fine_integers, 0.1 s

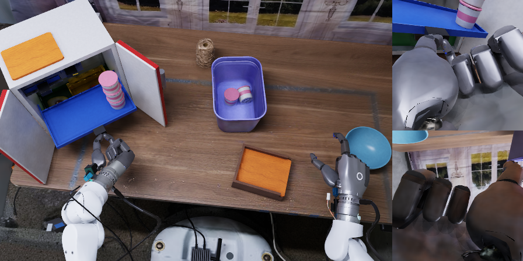R 475 -276 167, 75 31 -58, -61 67 -43, 76, tips -67 -120 237, -65 -209 236, -22 -139 132, -6 -145 127, 10 -152 120. L 458 397 145, 84 52 12, 52 -74 -42, 0, tips -44 164 216, -46 170 217, -24 151 121, -4 154 117, 18 153 117. Camera 25 59 1118, 44 5 -90, 11 -99 0
47533,-27584,16678,-10028,19426,-930,7593,-6682,-12000,23685,-6508,-20866,23640,-2203,-13937,13199,-611,-14489,12680,1043,-15250,12013,45802,39681,14462,-17041,-960,-16989,0,-4423,16435,21593,-4561,16994,21662,-2421,15073,12090,-430,15415,11719,1769,15321,11687

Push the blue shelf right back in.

47532,-27589,16697,-10015,19421,-921,7735,-6656,-12060,23694,-6478,-20801,23649,-2203,-13938,13197,-606,-14481,12688,1043,-15249,12013,48496,42014,14572,-16957,-965,-16959,0,-4423,16434,21594,-4561,16994,21662,-2422,15076,12086,-428,15413,11723,1769,15321,11686
